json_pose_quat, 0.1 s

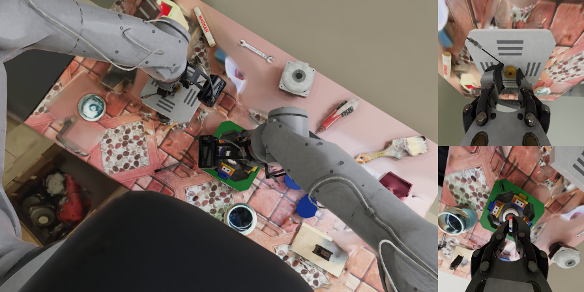R 332 48 88, -18 30 -94, 84 54 1, 7. L 392 264 65, 0 0 -100, -100 -6 0, 24. Camera 198 8 1078, 13 8 -99, 54 -84 0
{"right": {"position": [0.332, 0.048, 0.088], "rotation": [0.156, -0.471, -0.864, -0.090], "gripper": 0.007}, "left": {"position": [0.392, 0.264, 0.065], "rotation": [0.001, -0.727, 0.687, 0.001], "gripper": 0.024}}

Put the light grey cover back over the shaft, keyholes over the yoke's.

{"right": {"position": [0.331, 0.048, 0.085], "rotation": [0.157, -0.472, -0.863, -0.090], "gripper": 0.000}, "left": {"gripper": 0.000}}
